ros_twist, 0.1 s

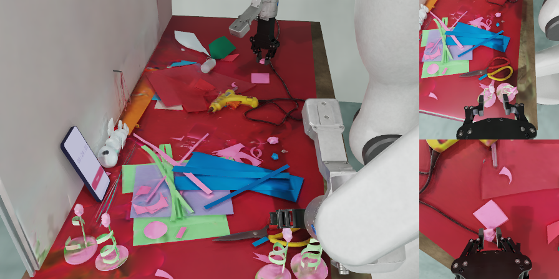R 268 -419 69, 1 1 -100, 83 -55 0, 22. L 199 339 179, 14 -69 -71, -98 -19 0, 34. Camera 273 820 661, 10 -80 -59, -99 -13 0

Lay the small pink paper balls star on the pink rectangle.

right_twist: {linear: {x: 0.010, y: 0.020, z: 0.002}, angular: {x: 0.02, y: -0.02, z: 0.02}}
right_gripper: {position: 0.020}
left_twist: {linear: {x: 0.000, y: 0.000, z: 0.000}, angular: {x: 0.00, y: 0.00, z: 0.00}}
left_gripper: {position: 0.036}
